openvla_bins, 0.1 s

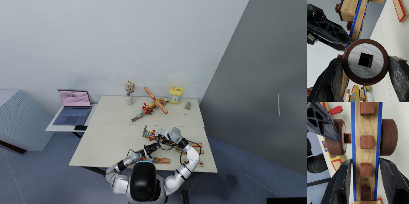R 76 300 892, -41 58 70, 32 -63 71, 31. L 28 339 891, 89 -32 31, 5 76 65, 52. Camera 1066, -1 -65 -76

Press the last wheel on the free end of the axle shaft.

128 128 128 128 128 128 0 128 127 128 128 128 128 32
